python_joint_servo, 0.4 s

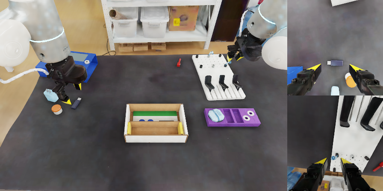R joints -22 -59 36 73 -87 27 -152, 864 -376 72, 33 7 -94, -18 98 1, 35. L joints 36 -43 -48 86 75 2 77, 663 315 58, -1 0 -100, -96 27 1, 73. Camera 173 35 595, 67 0 -75, -1 -100 -1
right.servo_j([-0.391, -1.034, 0.624, 1.273, -1.511, 0.474, -2.657])
right.gripper.move(0.035)
left.servo_j([0.626, -0.748, -0.846, 1.492, 1.316, 0.041, 1.338])
left.gripper.move(0.073)

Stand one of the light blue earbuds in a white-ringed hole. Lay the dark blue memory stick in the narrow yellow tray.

right.servo_j([-0.390, -1.061, 0.611, 1.248, -1.519, 0.489, -2.660])
right.gripper.move(0.036)
left.servo_j([0.644, -0.770, -0.831, 1.499, 1.341, 0.078, 1.343])
